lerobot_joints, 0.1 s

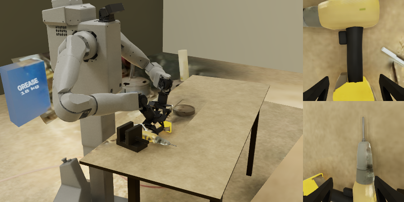R joints -45 -58 80 124 -130 8 -52, 445 -97 110, 44 31 -84, -30 -83 -47, 56. L joints 34 42 -61 -116 -25 41 83, 397 41 112, -9 -24 -97, -94 35 0, 67. Camera 963 -1654 873, -32 88 -34, 94 34 0
{"right_j1.pos": -44.9, "right_j2.pos": -58.4, "right_j3.pos": 80.0, "right_j4.pos": 123.9, "right_j5.pos": -129.7, "right_j6.pos": 7.7, "right_j7.pos": -51.9, "right_grip.pos": 62, "left_j1.pos": 34.4, "left_j2.pos": 42.1, "left_j3.pos": -60.7, "left_j4.pos": -116.0, "left_j5.pos": -24.9, "left_j6.pos": 40.8, "left_j7.pos": 83.1, "left_grip.pos": 75}

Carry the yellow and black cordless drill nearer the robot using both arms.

{"done": true}
